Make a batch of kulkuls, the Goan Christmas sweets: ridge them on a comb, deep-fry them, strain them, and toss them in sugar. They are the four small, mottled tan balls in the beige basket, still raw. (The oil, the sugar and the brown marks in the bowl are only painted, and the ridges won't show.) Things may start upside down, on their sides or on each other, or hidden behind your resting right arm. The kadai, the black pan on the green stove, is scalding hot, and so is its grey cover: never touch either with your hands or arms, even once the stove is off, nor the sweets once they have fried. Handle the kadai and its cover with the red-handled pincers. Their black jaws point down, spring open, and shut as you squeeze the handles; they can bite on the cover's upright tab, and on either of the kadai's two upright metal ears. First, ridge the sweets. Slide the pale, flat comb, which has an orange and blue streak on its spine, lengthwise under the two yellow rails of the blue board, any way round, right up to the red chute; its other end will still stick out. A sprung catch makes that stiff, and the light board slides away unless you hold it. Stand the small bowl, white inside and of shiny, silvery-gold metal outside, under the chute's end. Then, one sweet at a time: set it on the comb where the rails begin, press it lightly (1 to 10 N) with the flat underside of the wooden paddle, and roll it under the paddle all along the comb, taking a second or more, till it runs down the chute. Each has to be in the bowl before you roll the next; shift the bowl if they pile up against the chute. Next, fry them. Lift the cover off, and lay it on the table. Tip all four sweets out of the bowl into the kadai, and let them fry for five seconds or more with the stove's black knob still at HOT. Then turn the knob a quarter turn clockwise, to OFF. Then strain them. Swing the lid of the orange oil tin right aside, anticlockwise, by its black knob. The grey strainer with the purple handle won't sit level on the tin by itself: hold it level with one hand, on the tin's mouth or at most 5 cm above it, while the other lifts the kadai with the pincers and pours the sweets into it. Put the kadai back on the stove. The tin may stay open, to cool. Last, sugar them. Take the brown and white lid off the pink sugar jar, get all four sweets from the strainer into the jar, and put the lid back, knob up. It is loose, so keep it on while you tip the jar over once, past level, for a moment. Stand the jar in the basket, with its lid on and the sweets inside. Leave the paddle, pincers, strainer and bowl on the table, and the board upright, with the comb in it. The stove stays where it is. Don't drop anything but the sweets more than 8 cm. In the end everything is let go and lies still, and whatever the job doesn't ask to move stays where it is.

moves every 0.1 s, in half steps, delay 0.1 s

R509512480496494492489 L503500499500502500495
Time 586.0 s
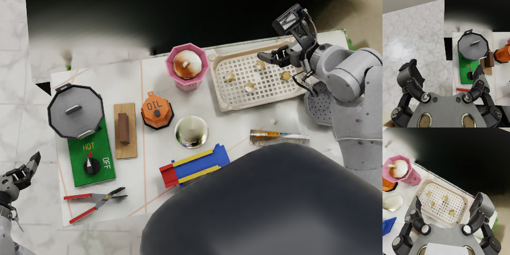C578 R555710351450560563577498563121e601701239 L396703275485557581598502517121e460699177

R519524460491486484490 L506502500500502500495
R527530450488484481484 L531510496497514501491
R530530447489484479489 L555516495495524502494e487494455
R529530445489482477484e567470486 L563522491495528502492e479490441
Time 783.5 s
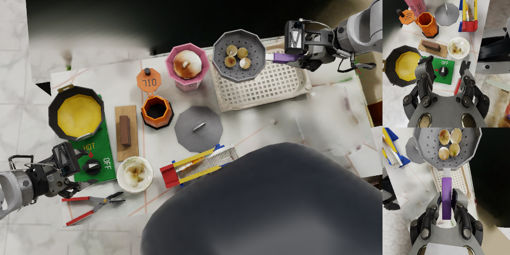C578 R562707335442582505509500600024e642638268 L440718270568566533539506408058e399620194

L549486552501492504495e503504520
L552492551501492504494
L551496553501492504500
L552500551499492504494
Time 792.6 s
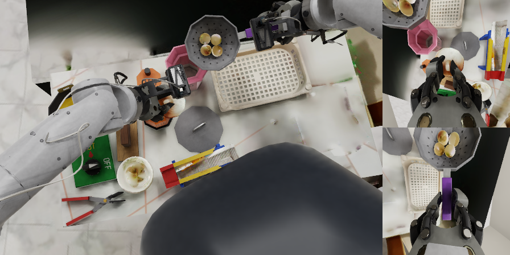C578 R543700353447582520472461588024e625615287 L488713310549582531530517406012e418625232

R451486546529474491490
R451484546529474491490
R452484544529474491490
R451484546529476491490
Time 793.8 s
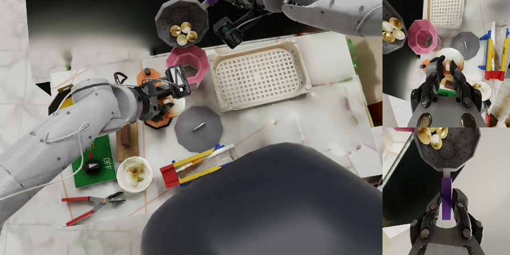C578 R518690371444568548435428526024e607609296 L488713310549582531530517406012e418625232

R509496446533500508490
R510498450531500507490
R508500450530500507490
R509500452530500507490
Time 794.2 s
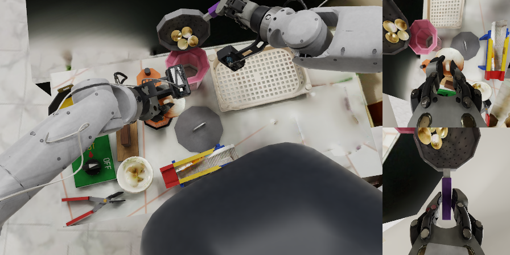C578 R520688361441551563439421506024e615611293 L488713310549582531530517406012e418625232

R508504456526498505490
R507510462522500504490
R506510466522500504490
R504510465520498503490e502526507
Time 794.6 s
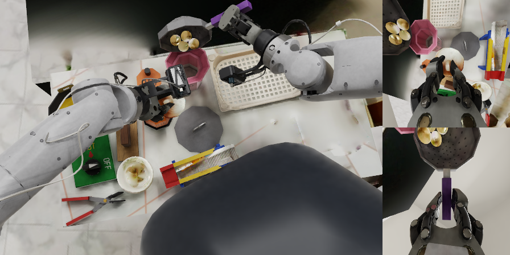C578 R521688354439535572442420490024e617615292 L488713310549582531530517406012e418625232

R506512466520500503490e499528508
R507510469519500505490
R503510467519498505490
R503512467520500503490
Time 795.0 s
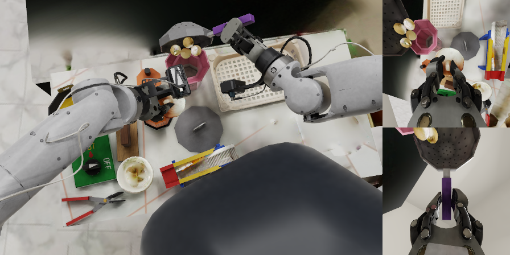C578 R523688348438521576444421476024e617619294 L488713310549582531530517406012e418625232

R502512477511500500490
R499512478508498501490
R502502482514500503490
R503508480512500502490
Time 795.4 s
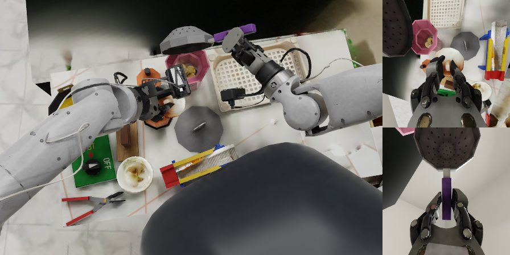C578 R523689343439512578445423468024e614623296 L488713310549582531530517406012e418625232

R500506487508498501490
R500506489506498500490
R502502490508500501490
R501504485510500502490e504526499
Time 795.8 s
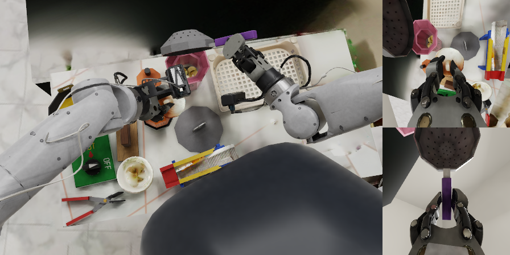C578 R524690340438506578446424463024e612626298 L488713310549582531530517406012e418625232

R501504485510500502490e507528498
R505506491506500502490
R502504494
hold
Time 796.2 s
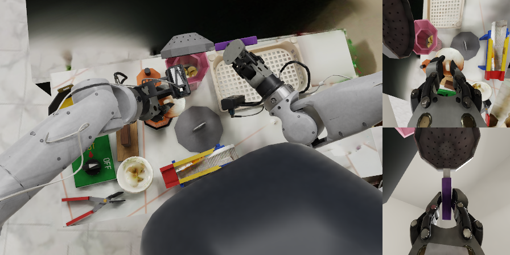C578 R524691338438501578447426459024e613630298 L488713310549582531530517406012e418625232

hold
hold
hold
hold
hold
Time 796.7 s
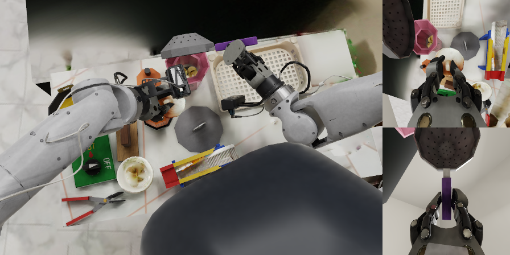C578 R524691338438501578447426459024e613629297 L488713310549582531530517406012e418625232

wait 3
R497494520486500497490
R494488540470500495490
R493468553467502497490
R493464555467502497490
R493464555467500497490
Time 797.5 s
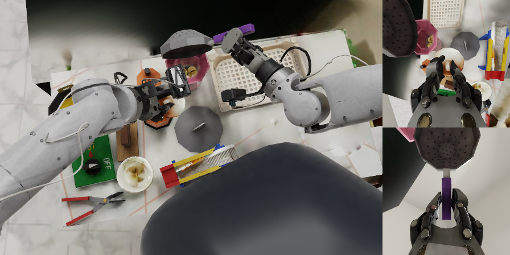C578 R523691345438522575443421476024e618622294 L488713310549582531530517406012e418625232

R493460555467500497490
R501452543474492490490
R509446529479482488490
R524446515484478486490
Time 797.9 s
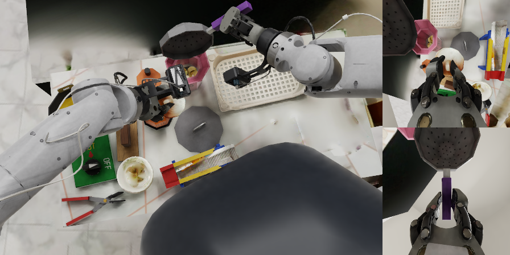C578 R522686352437544563438422492024e624615288 L488713310549582531530517406012e418625232

R530444505490474486490
R532444501492470486490
R532446501490470486490
R534450500491472484490
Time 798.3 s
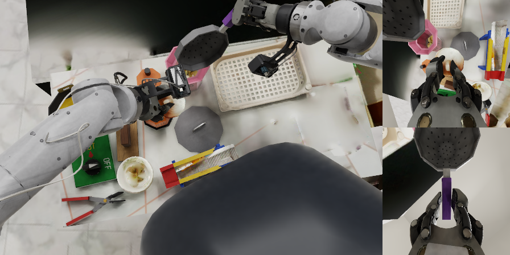C578 R527678351431558543431429486024e630611280 L488713310549582531530517406012e418625232

R534452495492472482490
R538460490488474481490
R541466487483474481490
R547482481480480480490
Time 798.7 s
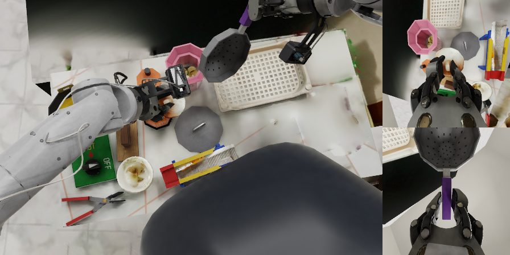C578 R534670347432570521427436477024e629605278 L488713310549582531530517406012e418625232

R552496474479486477490
R550516467476496478490
R546530468477506481490
R542538462478510484490e508504495
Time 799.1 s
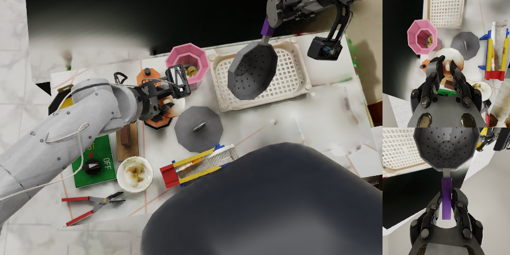C578 R545672342443582503419444481024e626600278 L488713310549582531530517406012e418625232

R538540461478512485490e510508495
R538542461477512487490
R539542459477512487490
R539542459475512487490
